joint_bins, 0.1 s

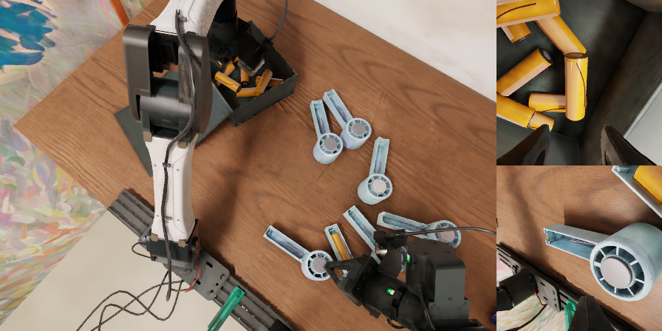R joints 42 73 39 -25 -33 49, 157 10 107, -4 68 -73, 2 -73 -68, 0. L joints 25 127 117 -81 0 113, 384 437 113, -2 -1 -100, -100 -5 2, 34. Camera 57 118 704, 26 21 -94, 61 -79 -1

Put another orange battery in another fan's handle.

128 128 128 128 128 128 0 128 127 127 129 128 128 91
